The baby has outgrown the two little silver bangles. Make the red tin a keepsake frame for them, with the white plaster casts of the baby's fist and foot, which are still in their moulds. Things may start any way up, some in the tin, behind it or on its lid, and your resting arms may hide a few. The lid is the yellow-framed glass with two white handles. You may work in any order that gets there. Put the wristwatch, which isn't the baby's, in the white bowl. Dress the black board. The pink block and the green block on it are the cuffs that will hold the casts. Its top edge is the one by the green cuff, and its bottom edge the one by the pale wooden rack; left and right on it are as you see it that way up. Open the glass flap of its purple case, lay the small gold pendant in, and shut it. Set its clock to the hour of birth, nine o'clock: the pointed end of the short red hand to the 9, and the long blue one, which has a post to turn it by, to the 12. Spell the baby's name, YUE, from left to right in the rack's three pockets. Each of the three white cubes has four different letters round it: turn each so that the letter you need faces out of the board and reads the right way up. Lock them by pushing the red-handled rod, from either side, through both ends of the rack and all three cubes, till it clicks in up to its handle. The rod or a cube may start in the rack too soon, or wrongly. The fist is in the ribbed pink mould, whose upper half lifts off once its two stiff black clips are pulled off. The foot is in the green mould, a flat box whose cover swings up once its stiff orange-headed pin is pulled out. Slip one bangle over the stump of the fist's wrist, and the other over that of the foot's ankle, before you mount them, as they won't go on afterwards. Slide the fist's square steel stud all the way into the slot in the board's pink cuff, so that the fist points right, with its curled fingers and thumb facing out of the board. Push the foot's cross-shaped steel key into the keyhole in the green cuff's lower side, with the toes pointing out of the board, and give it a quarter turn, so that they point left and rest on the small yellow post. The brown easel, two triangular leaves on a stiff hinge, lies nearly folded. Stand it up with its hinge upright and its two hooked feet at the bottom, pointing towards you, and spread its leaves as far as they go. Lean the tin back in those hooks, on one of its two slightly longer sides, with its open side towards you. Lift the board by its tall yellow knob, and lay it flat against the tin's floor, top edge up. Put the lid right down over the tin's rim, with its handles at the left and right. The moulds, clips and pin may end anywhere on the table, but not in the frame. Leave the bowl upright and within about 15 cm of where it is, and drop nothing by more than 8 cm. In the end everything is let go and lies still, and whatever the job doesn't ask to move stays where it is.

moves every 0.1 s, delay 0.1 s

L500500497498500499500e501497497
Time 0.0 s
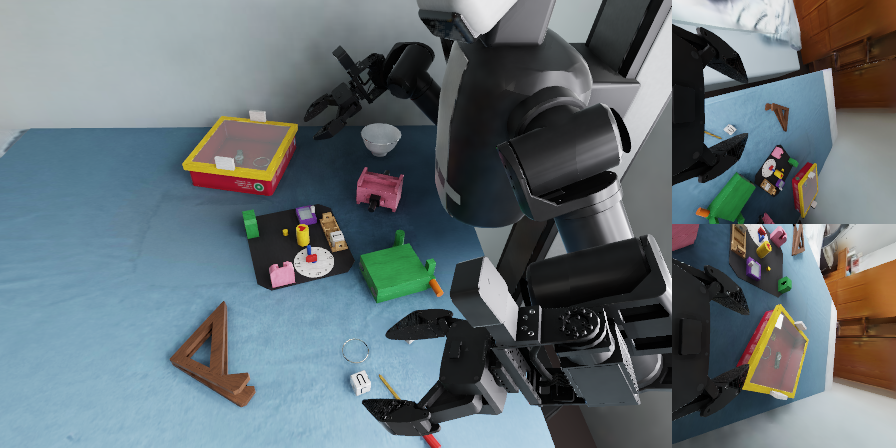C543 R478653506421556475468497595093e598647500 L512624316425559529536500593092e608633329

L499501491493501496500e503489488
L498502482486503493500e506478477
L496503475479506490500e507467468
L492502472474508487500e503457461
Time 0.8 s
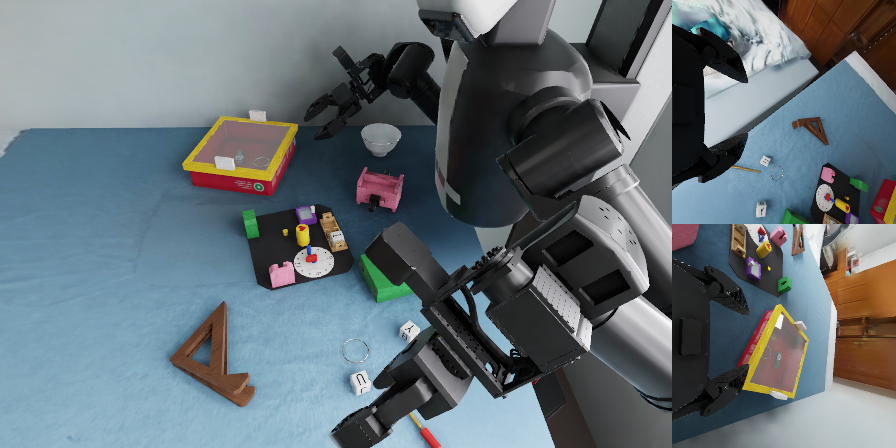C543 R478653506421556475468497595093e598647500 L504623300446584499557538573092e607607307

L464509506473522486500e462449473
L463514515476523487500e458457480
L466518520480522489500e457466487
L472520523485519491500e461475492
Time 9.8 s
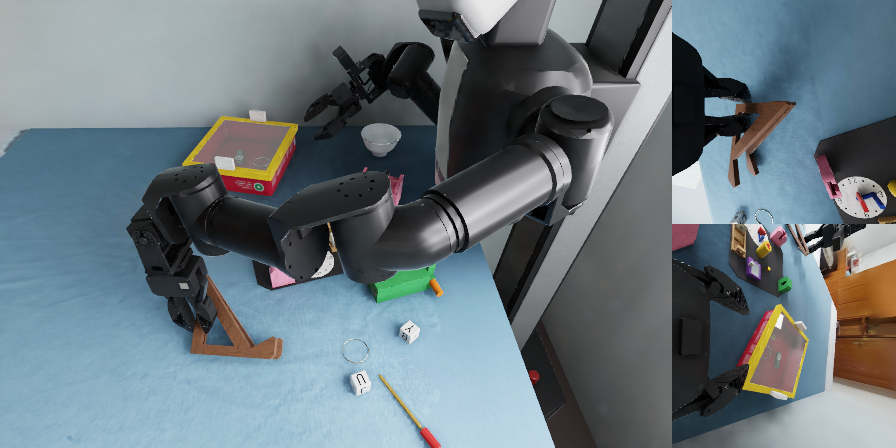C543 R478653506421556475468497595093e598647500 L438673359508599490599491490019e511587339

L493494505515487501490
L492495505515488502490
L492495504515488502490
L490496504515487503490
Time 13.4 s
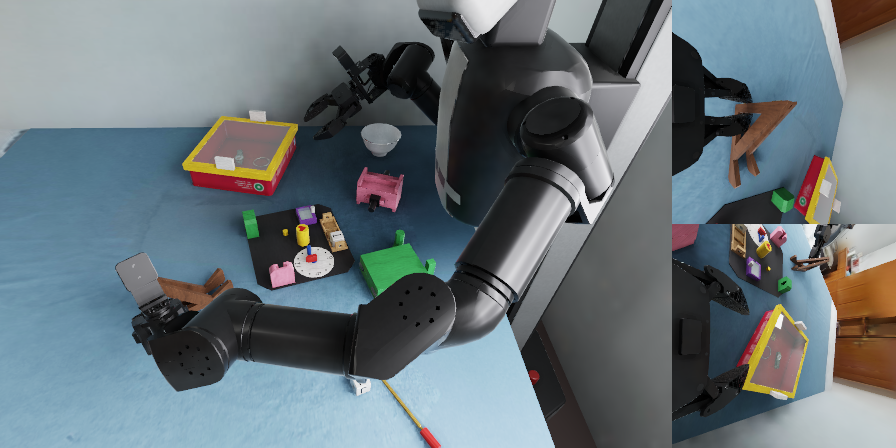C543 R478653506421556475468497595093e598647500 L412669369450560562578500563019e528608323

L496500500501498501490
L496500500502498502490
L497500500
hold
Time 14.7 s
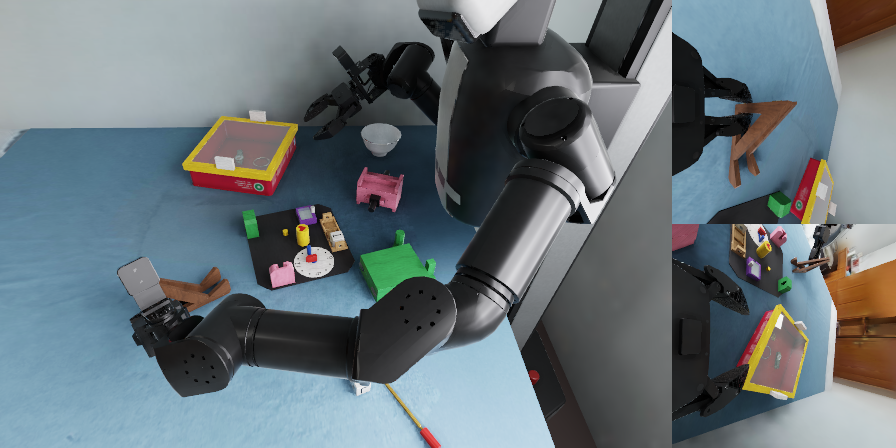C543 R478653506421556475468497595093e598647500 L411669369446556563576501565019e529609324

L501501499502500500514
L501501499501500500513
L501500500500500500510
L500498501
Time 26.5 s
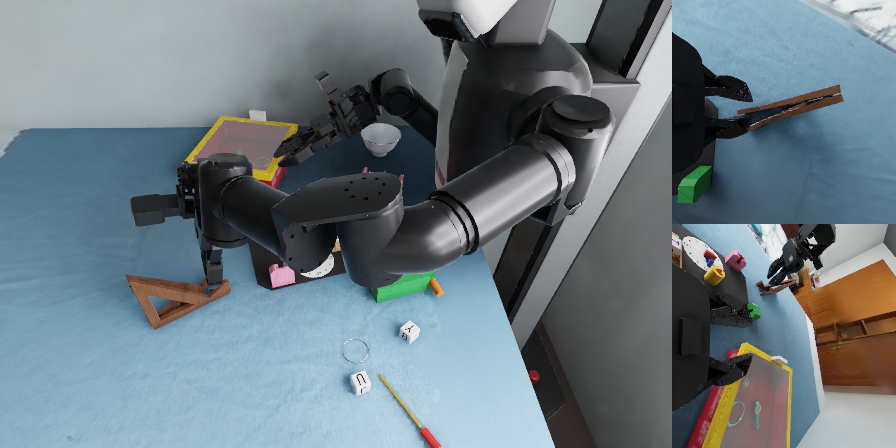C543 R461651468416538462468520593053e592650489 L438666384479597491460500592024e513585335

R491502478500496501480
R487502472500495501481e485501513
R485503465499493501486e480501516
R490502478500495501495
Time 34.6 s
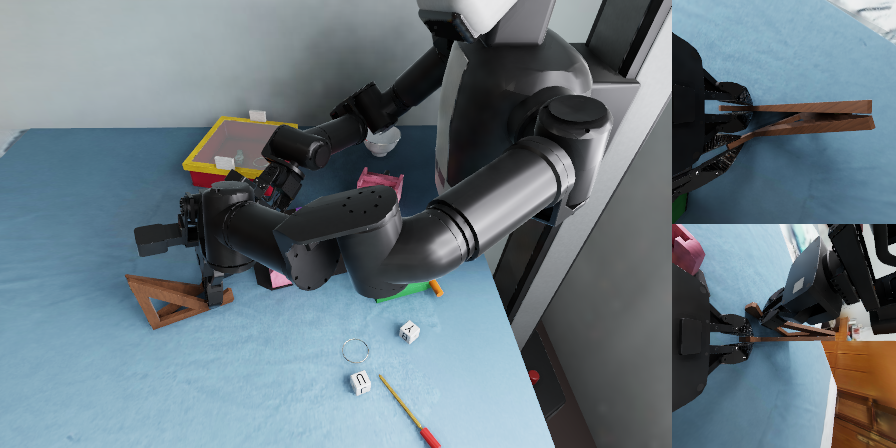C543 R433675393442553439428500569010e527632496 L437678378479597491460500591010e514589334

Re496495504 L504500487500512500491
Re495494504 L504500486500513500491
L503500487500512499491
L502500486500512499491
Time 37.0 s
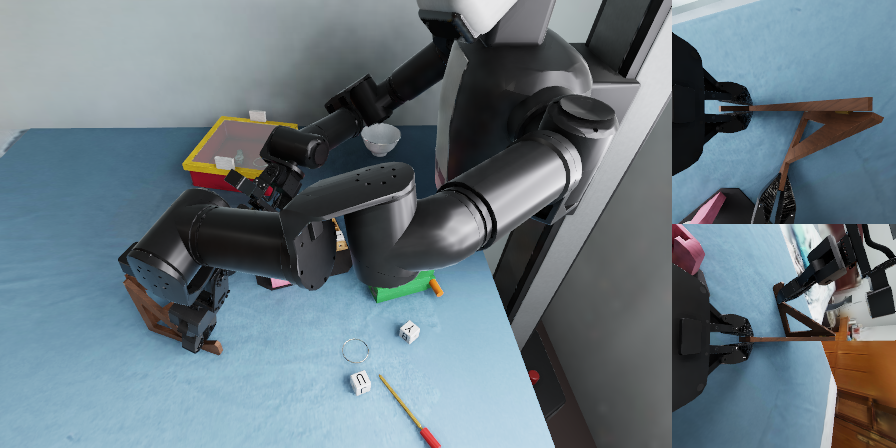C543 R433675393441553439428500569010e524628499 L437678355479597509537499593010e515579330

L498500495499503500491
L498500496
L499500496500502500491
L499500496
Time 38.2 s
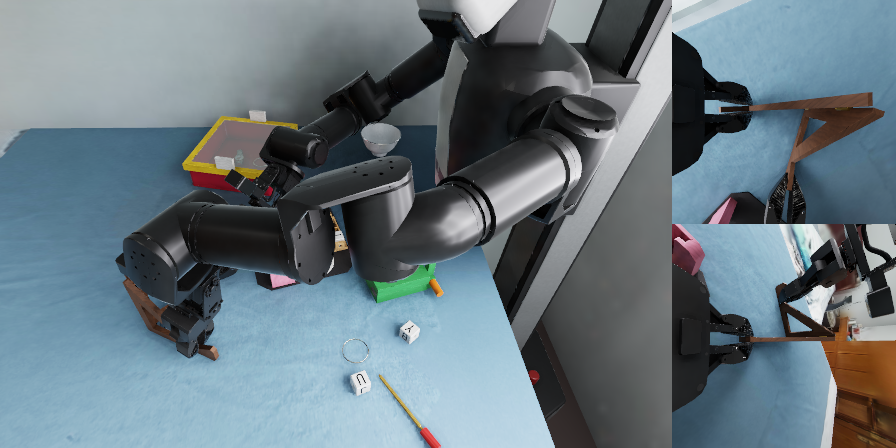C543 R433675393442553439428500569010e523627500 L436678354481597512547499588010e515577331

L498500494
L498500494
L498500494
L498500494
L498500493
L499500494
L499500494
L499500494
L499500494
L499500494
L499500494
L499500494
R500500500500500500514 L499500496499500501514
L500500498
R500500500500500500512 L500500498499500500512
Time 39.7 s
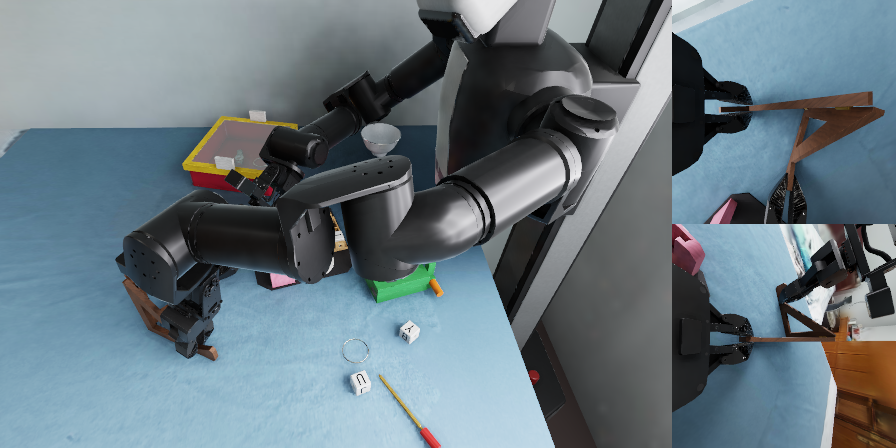C543 R433675393442553439428500569011e523627500 L436678353480597511547499588011e514577331

R500500499500500500506 L501500502500500499506
hold
hold
hold
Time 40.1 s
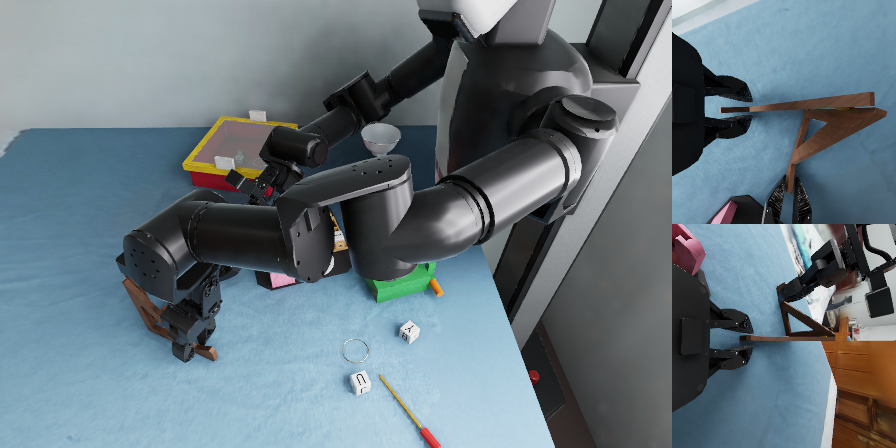C543 R433675394442553439428500569023e523627500 L436678353480598510547501588024e514577331

hold
R502494501 L500494501
R504489503 L500488501
R504485505 L499485501
R504485505 L499485501
R504485505 L499485501
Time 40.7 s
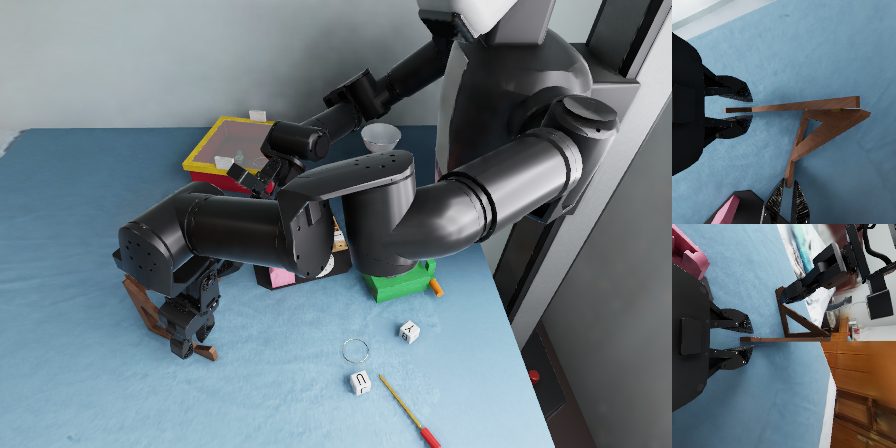C543 R435672395442553439428500569024e523626502 L436674352481598510547500588024e514575331

R502489504 L499488502
R502489504 L500489502
R504488505 L500487501
R504485505 L499485501
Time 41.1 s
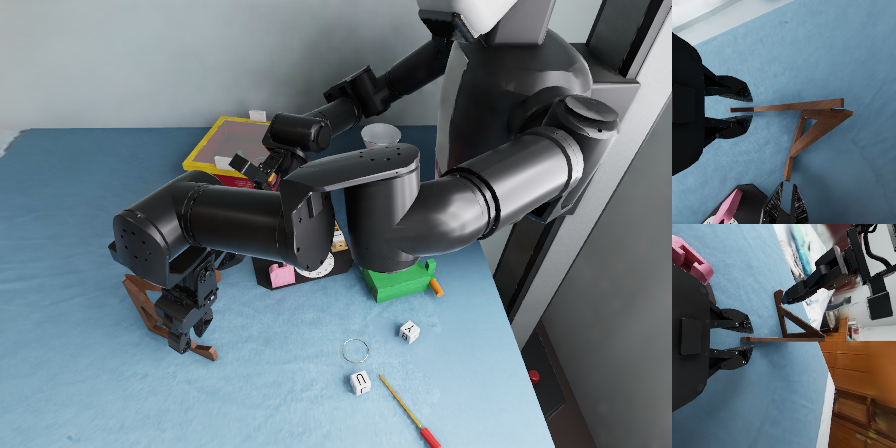C543 R437667396442554439428500569024e523625505 L436670352481598510547500588024e515573331

R504485505 L499485502
R504485505 L500485502
R502488504 L500488501
R500494502 L499494501
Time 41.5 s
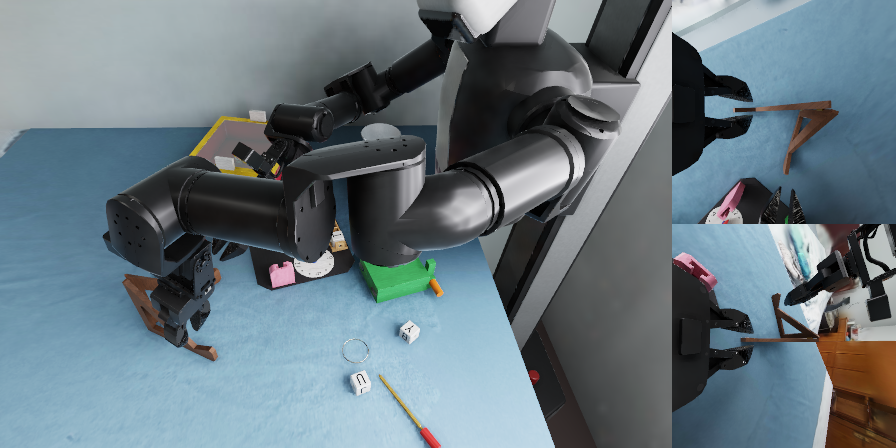C543 R438662398442553439428500569024e523624507 L436665353481598510547500588024e515570330

R500498501 L500498501
hold
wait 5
R501487518502504493500
R502473535505507486500
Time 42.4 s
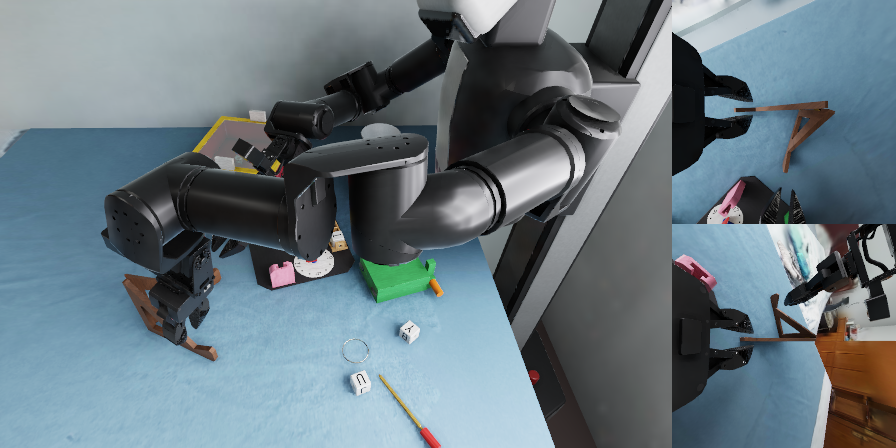C543 R439661400443556440428501570024e522623508 L436664353480598510547500588024e515570330

R495457543505508486500
R495458543505508486500
R494468539505508488500e484480495
R493474533504507491500e487480497
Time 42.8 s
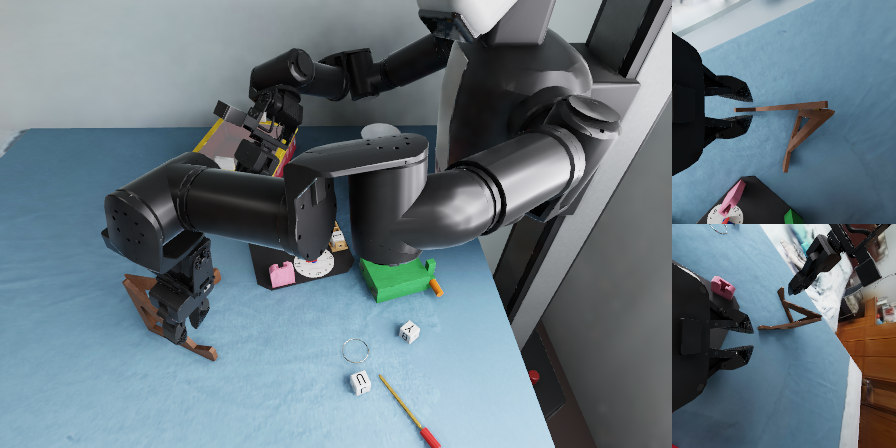C543 R440649417451573452438509578024e517615509 L436664353480598510547500588024e515570330

R496480530504507491500
R496488519502504495500
R495490520502505495500e493479509
R498491529505508492500e493472513
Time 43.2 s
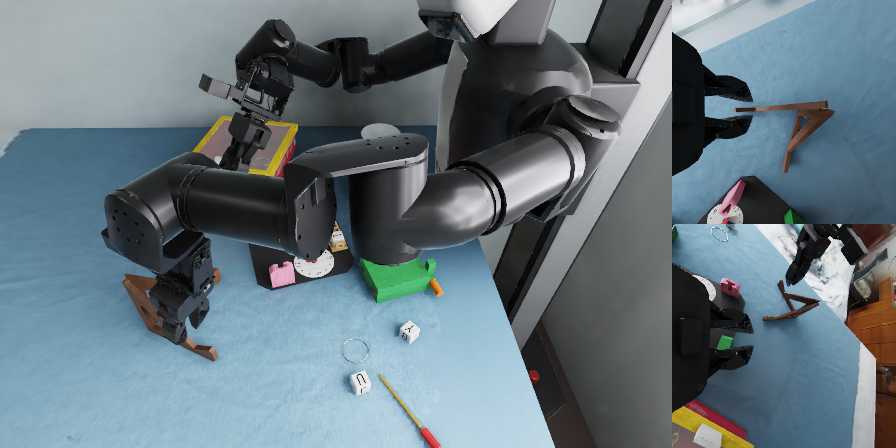C543 R439643427455579459444511582024e513609508 L436664353480598510547500588024e515570330

R494488536506509492500
R494492535506510493500
R493496537506511493500
R495498531505510494500
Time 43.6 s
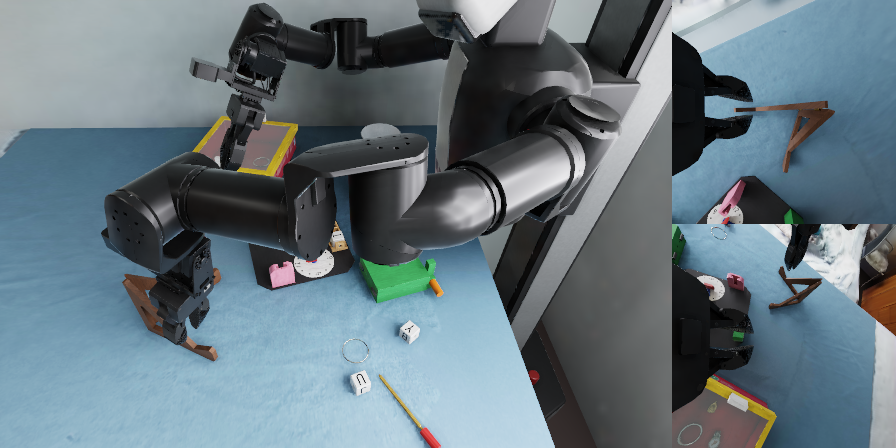C543 R438639441461588471458511590024e510598513 L436664353480598510547500588024e515570330

R494501532505512495500e501481513
R494504534505514495500e502481514
R494504528505511497500
R494507526504513497500
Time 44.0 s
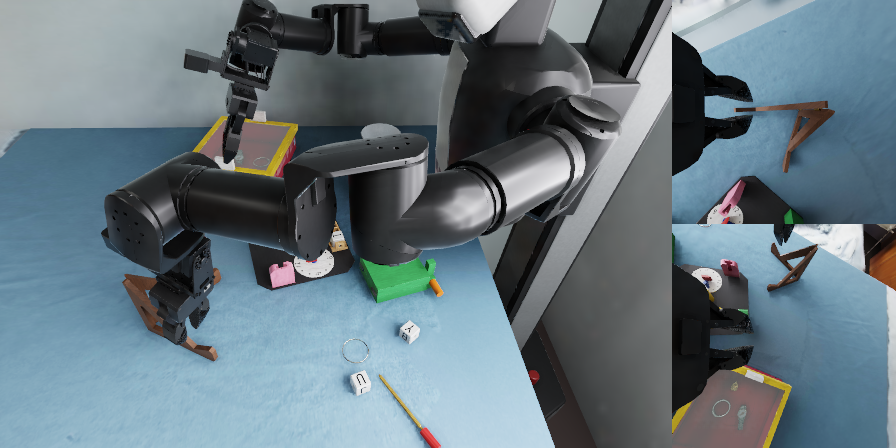C543 R436639454464592484474507596024e511591517 L436664353480598510547500588024e515570330

R494510529504516497500
R496509522503511498500e504490510
R498510516502509498500e504489510
R496508519503511499500
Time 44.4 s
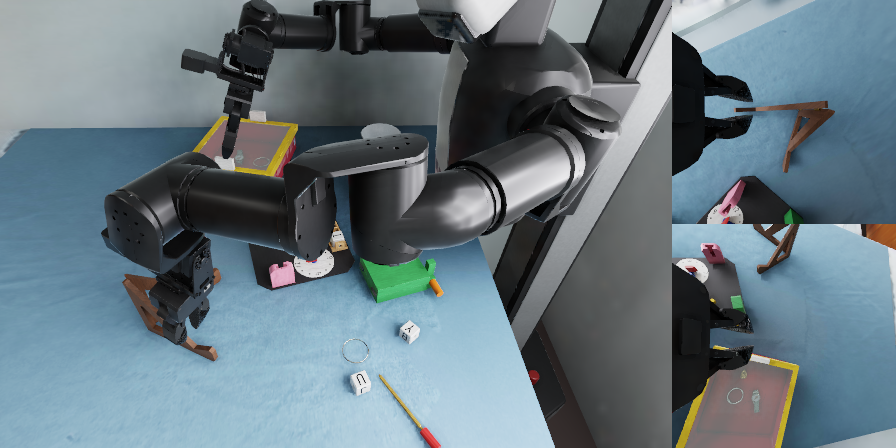C543 R433642463465594494492504600024e512590520 L436664353480598510547500588024e515570330

R496510519502512499500
R499508510501507499500
R499507508501505499500e502491505
R498507508501506500500e502489506
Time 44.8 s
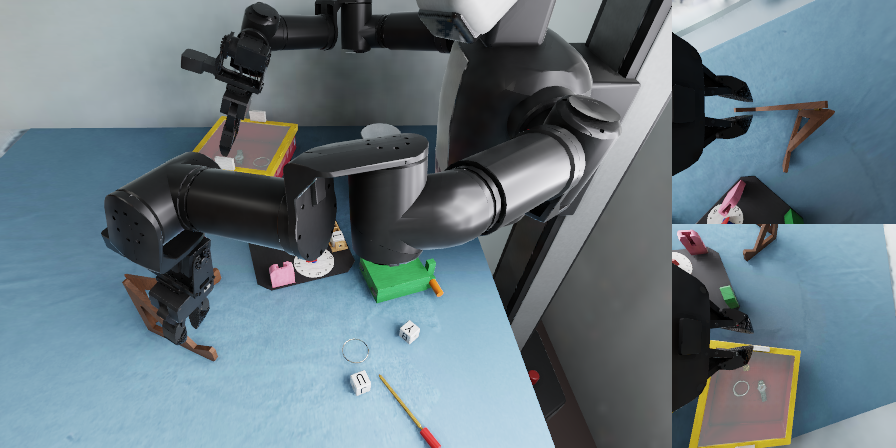C543 R432645469466594500505501600024e513590522 L436664353480598510547500588024e515570330

R497505511502506500500
R498505506501505500500
R498504505500504500500
R500505505500503500500e501492504
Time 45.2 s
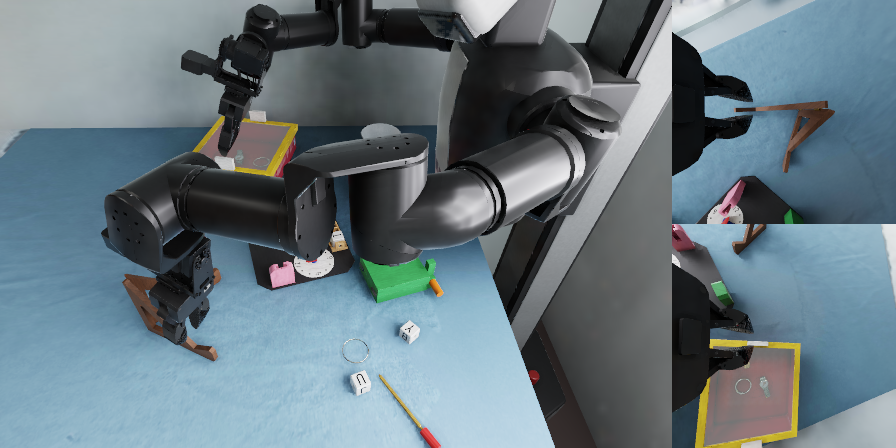C543 R431647472466594504513500599024e513587524 L436664353480598510547500588024e515570330

R499505506500504500500e501490504
R498503507501504500500
R499503504501503500500
R499502502
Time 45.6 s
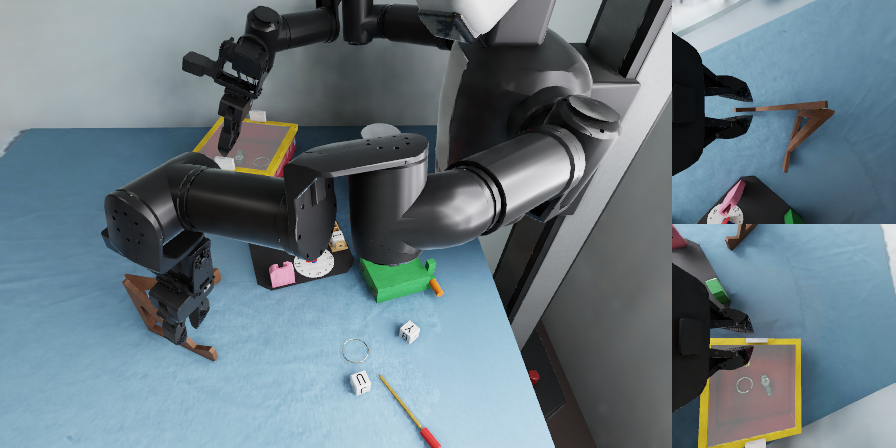C543 R431648474466594506518500598024e514585525 L436664353480598510547500588024e515570330

hold
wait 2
R497510501
R493519502
R494520502
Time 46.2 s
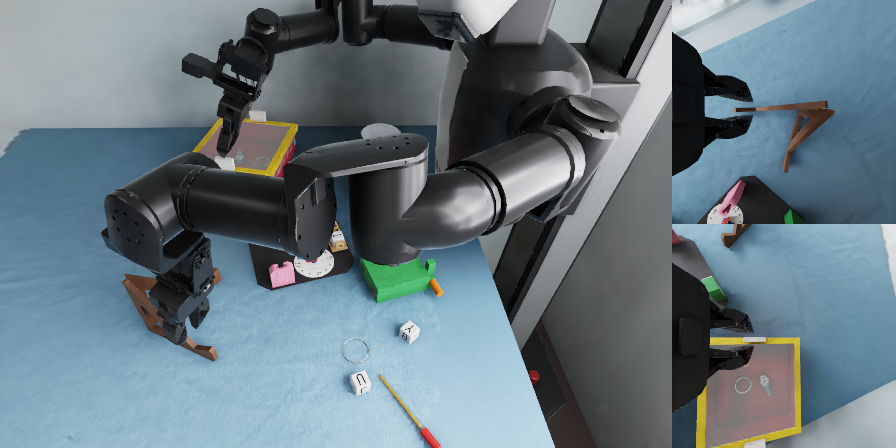C543 R429650475466594507519500598024e513585524 L436664353480598510547500588024e515570330

R496516502
R497512501
R498512501
R498509500
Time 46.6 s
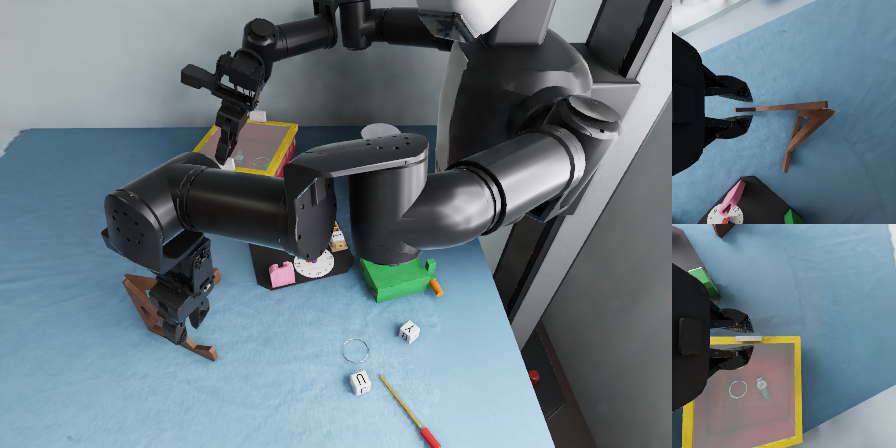C543 R427656476466594507519500598024e513587523 L436664353480598510547500588024e515570330

R499506500e498495498
R500503500500500500476e499495500
R499499501500500500476
R500499500500500500485
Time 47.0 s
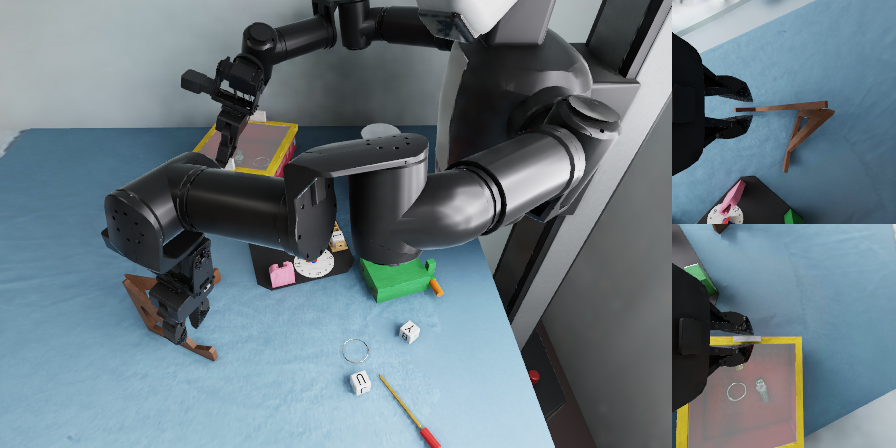C543 R427659476466594507519500598013e512587522 L436664353480598510547500588024e515570330

R500500501500500500491
R500500500500500500491
R499500500500500500491
R500495501
R500491501
R499487501
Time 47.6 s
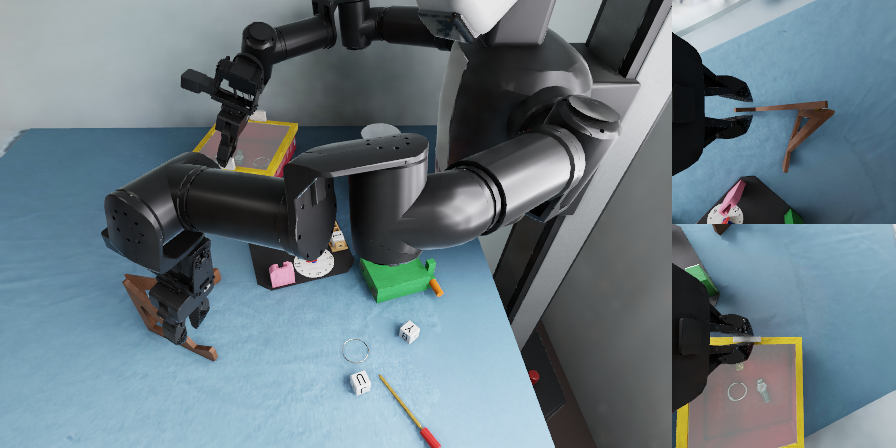C543 R427658476467594506519500598010e512586522 L436664353480598510547500588024e515570330

R498485500
R498477500
R498470500
R497478500
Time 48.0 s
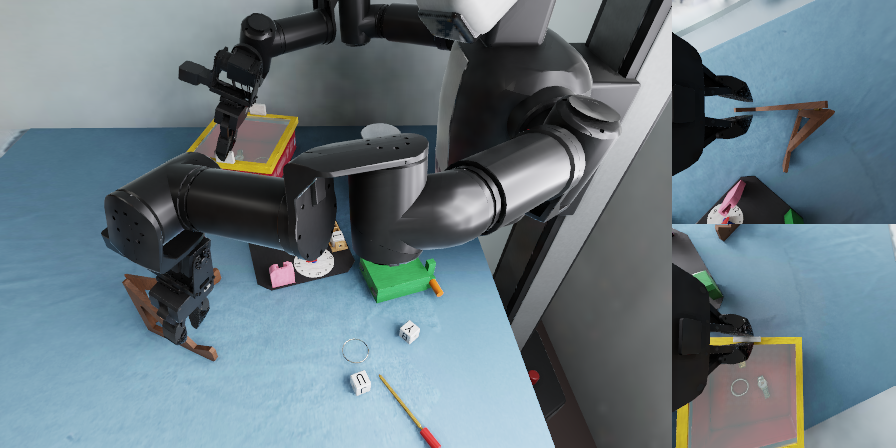C543 R428654476468594507519499598010e512585522 L436664353480598510547500588024e515570330

R498491501
R500499501
hold
hold
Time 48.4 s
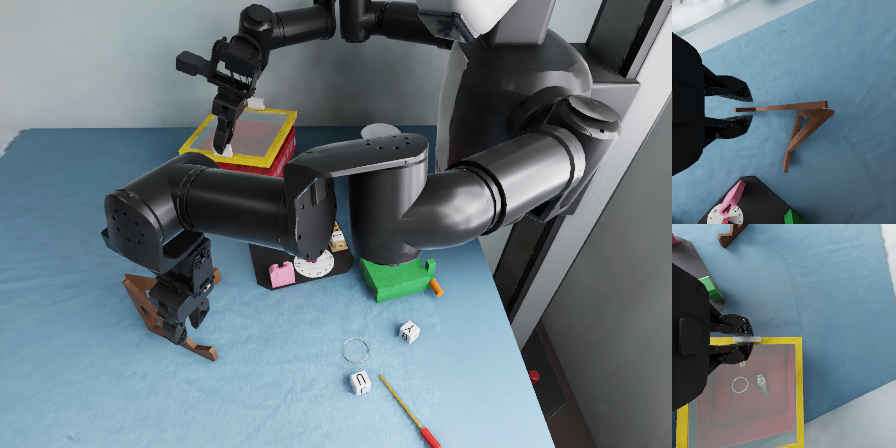C543 R427648476467594506519500598010e512583523 L436664353480598510547500588024e515570330

hold
R500499494500492500491
R500499489500484500491
R499498487500482501491
R499497487500482501491
R500497485500481501491
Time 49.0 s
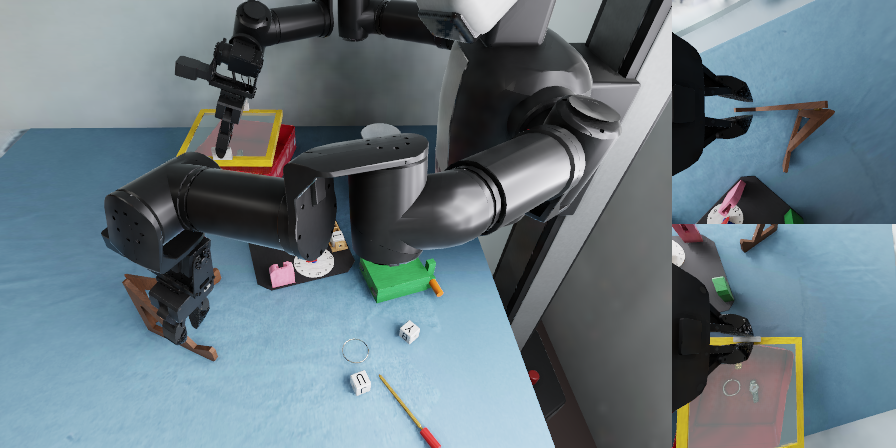C543 R428649471466594499497500600010e511581520 L436664353480598510547500588024e515570330

R499496485500481501491
R500496485500482501491
R500495485500482501491
R500494484500481501491
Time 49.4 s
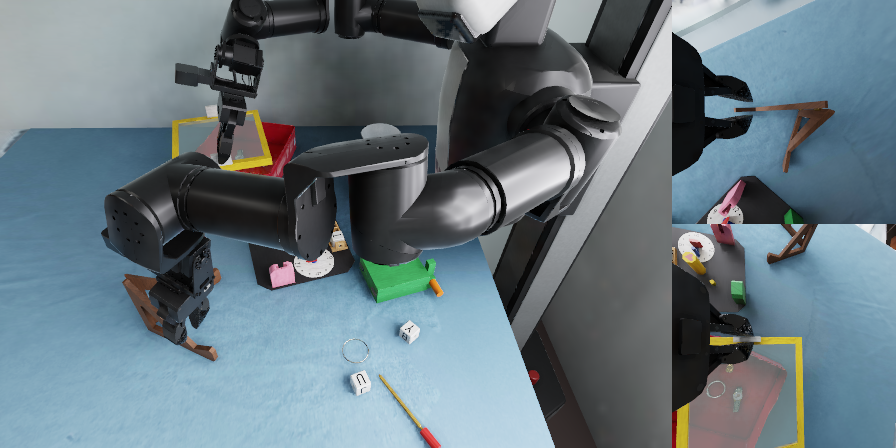C543 R429649465467594489469500595010e508578516 L436664353480598510547500588024e515570330

R500493483500481501491
R501493482500481501491
R501494481500481500491
R502495481500481500491
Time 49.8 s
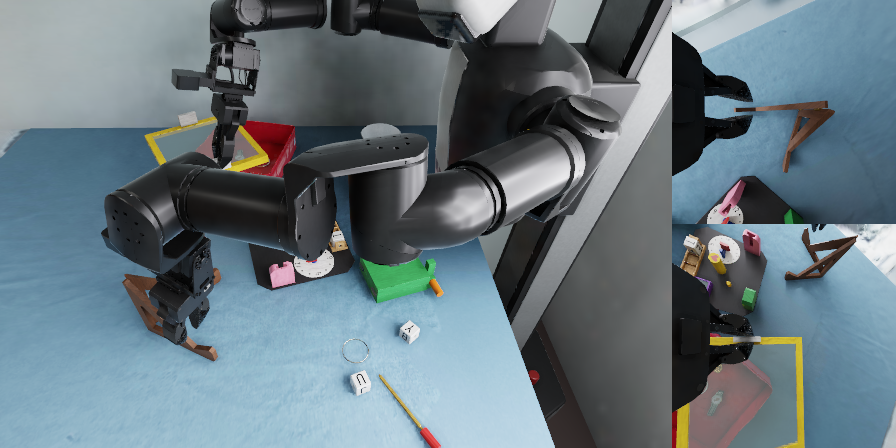C543 R430648458471594480443500582010e507574512 L436664353480598510547500588024e515570330

R503496482501481501491
R502497483501481501491
R502498483501480501491
R502499484501481501491
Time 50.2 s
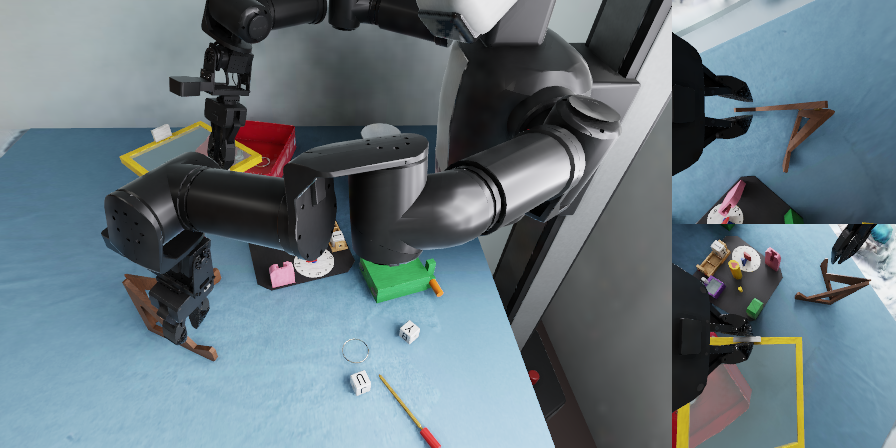C543 R431647451478594474425501566010e506570509 L436664353480598510547500588024e515570330

R503501484501481500491
R502503484501481500491
R502505485501481500491
R501509486501481500491
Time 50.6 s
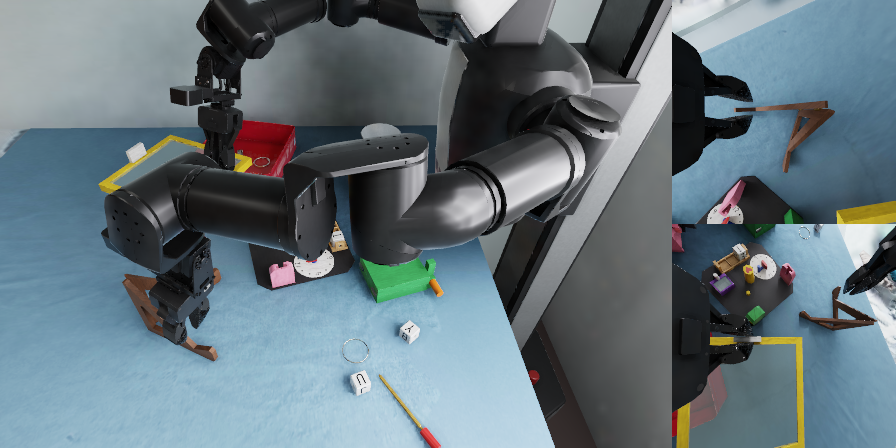C543 R432648443486594469409500542010e505567506 L436664353480598510547500588024e515570330

R500513486501481500491
R499520490500486500491
R499526494500491499491
R500530500500496499491
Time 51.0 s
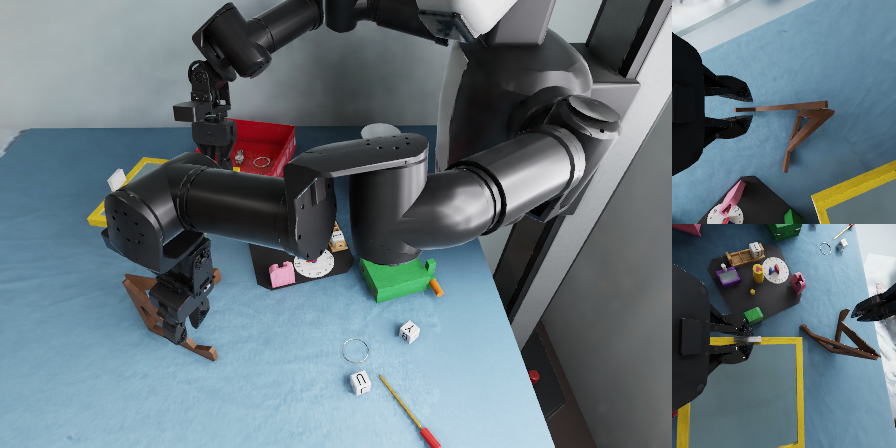C543 R433654437495594466401500516010e504570501 L436664353480598510547500588024e515570330

R500531500e498523497
R500530501e499524498
R501528499
R499520499
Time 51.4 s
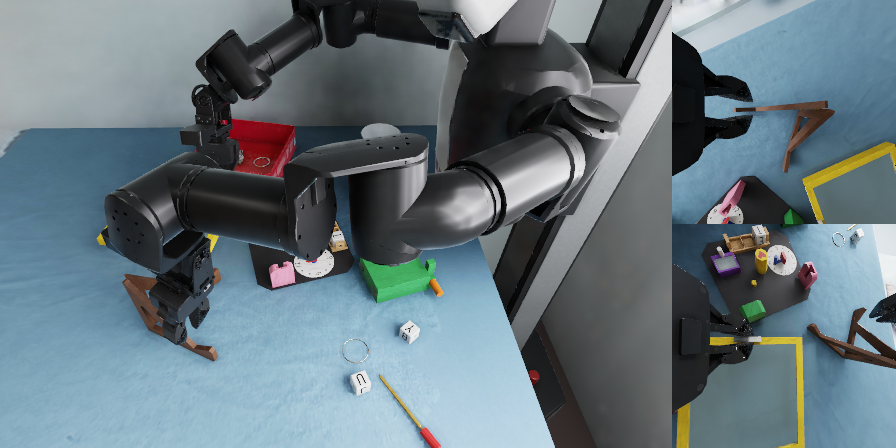C543 R433667437496594466401501513010e503577500 L436664353480598510547500588024e515570330

R499515499
R499509499
R500505500
R499501500500499500515
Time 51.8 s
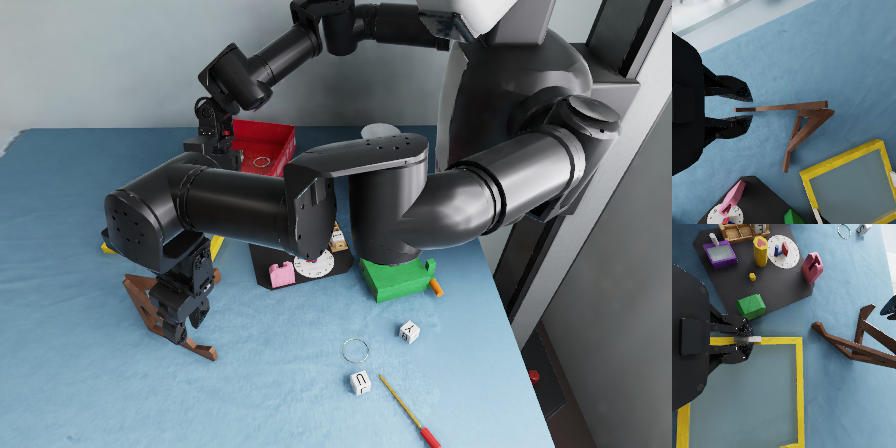C543 R433672437496594466401501514010e503581499 L436664353480598510547500588024e515570330

R499501500500499500515
R500501500500500500513
R501501500500500500505
hold
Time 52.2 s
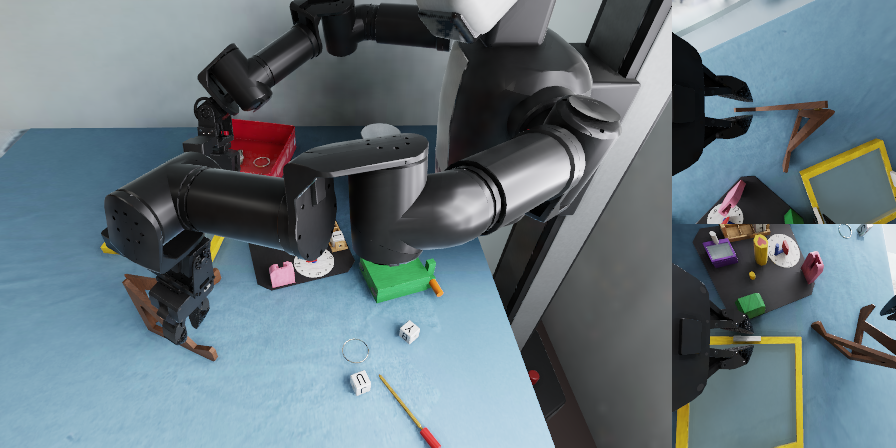C543 R432672437496594466401500513023e503581499 L436664353480598510547500588024e515570330

hold
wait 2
R501484501
R501468500
R497473499
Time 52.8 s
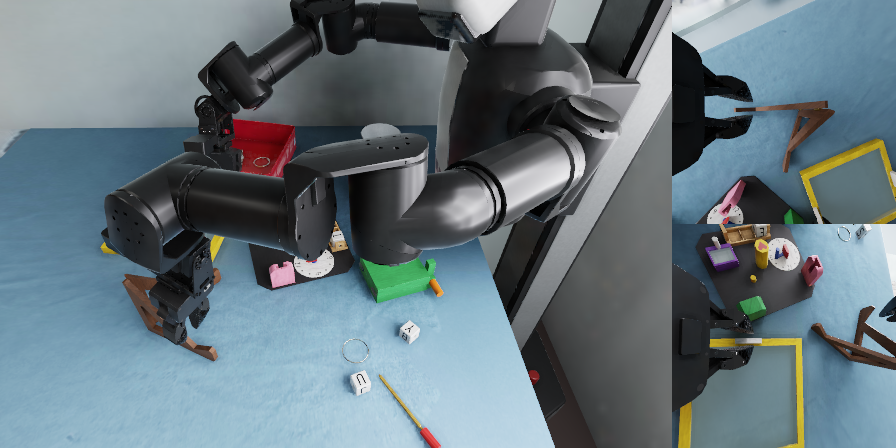C543 R433671437497594466401501513023e503581499 L436664353480598510547500588024e515570330

R498489499
hold
hold
hold
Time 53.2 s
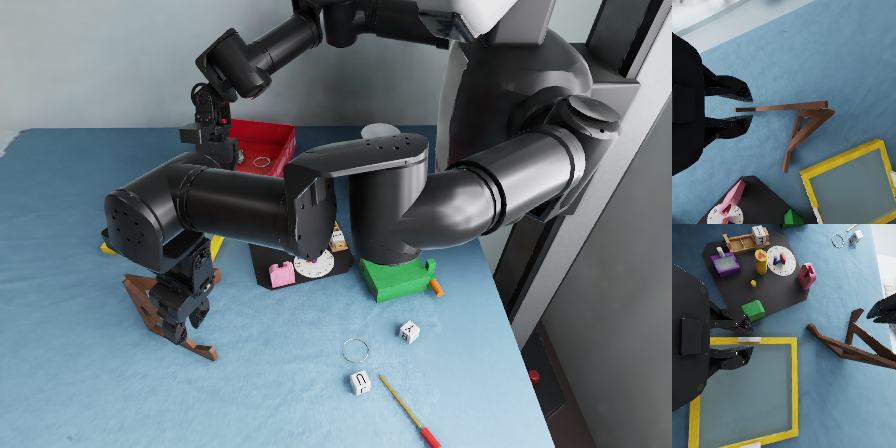C543 R433664437496594466401500513023e503576501 L436664353480598510547500588024e515570330

hold
R500496514503499500500
R499491529505497501500
R496488534505497502500
R497490534505497502500
R498491534506496501500
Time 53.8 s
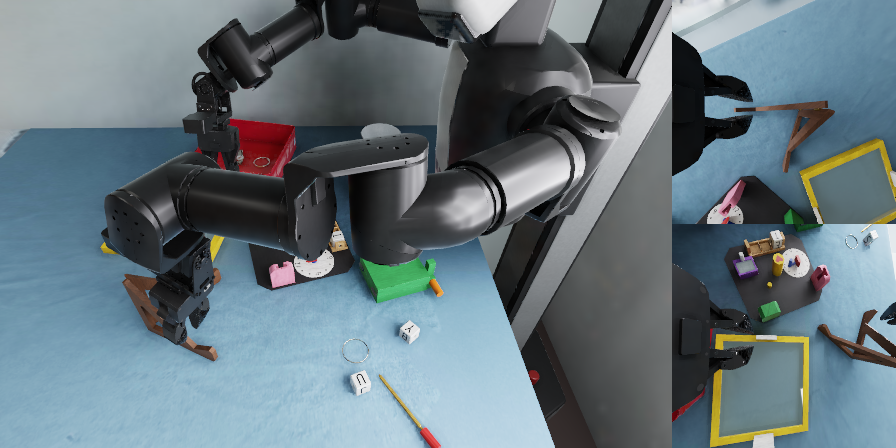C543 R432662446496595471401499510023e504574505 L436664353480598510547500588024e515570330

R498491533506496501500
R498492533505497502508e506497517
R498494535506497502508e507499519
R499496532505497502507
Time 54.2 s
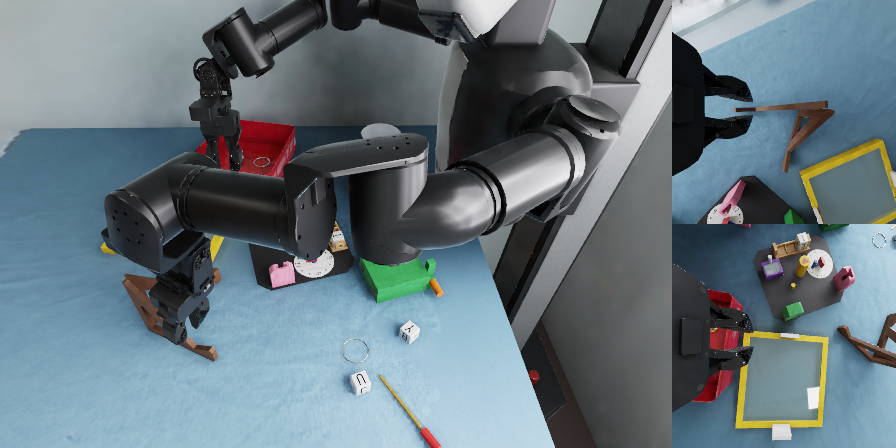C543 R432659462495598480400496504027e507571511 L436664353480598510547500588024e515570330

R500497531505496502508
R499497535506496502507
R498498534506497501505
R499499534505497501500
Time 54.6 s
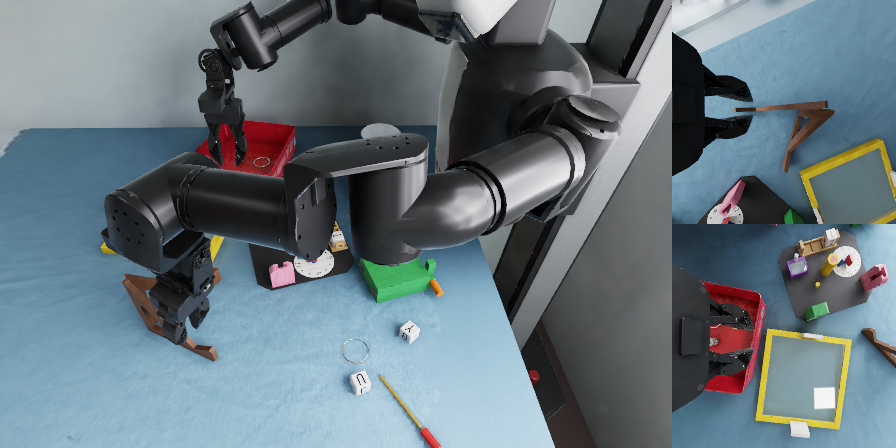C543 R431658476494599487400494498036e509569518 L436664353480598510547500588024e515570330

R499501536506497502500
R499502536506497502500
R499503533505497502500e508506514
R499504534505498502500e508508514
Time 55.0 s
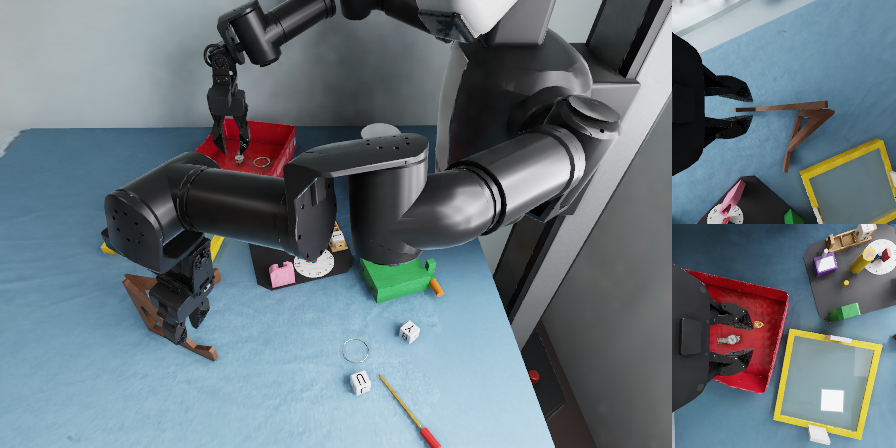C543 R431658490492600495401491493037e512569522 L436664353480598510547500588024e515570330

R500506529504498501500
R500504517503498500500
R500504516503499500500
R500504516
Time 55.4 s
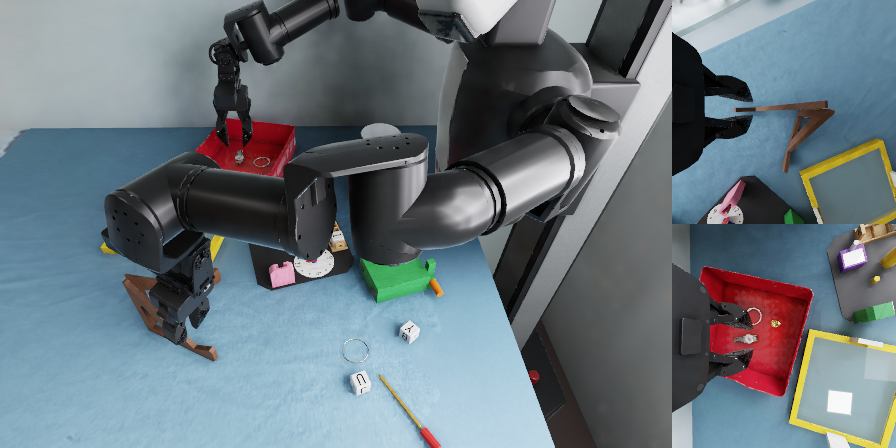C543 R430660500490600501401491490037e514571526 L436664353480598510547500588024e515570330

R500504517502499501500
R499503514
R499503509502499501500
R499502508
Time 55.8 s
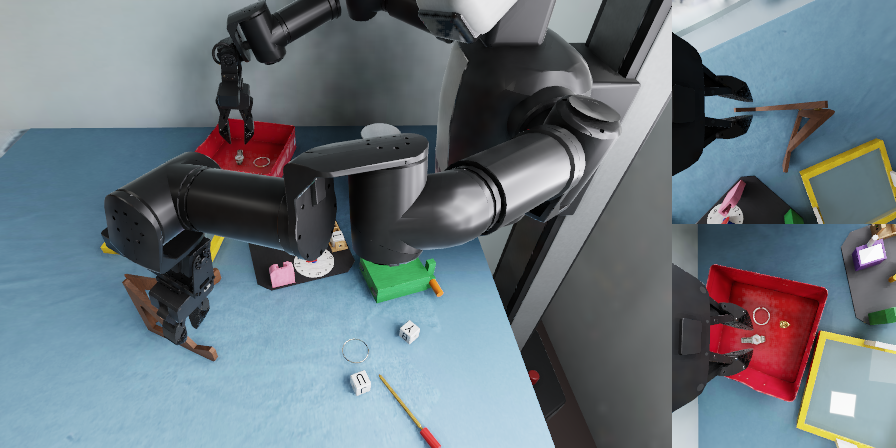C543 R430661506489599503401490489037e515571528 L436664353480598510547500588024e515570330

R500502507
R499502506501500500500
R499502506
R500502506501499500500
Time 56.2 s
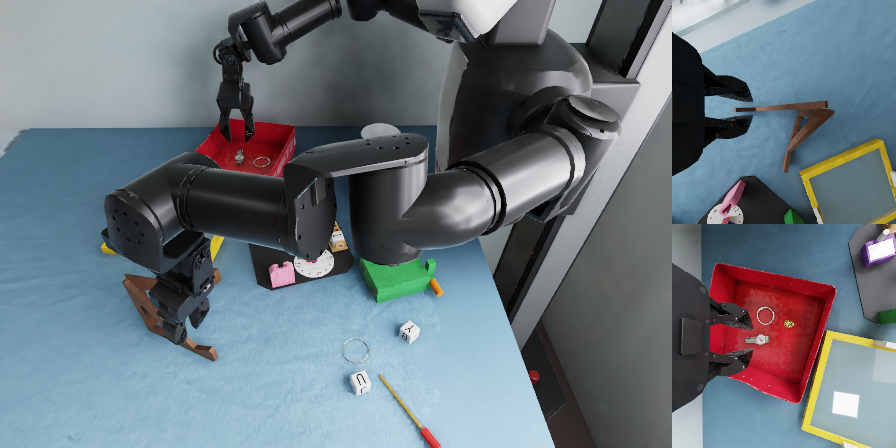C543 R430662509489599505401490489037e516571528 L436664353480598510547500588024e515570330

R500501505
R499501504
hold
hold
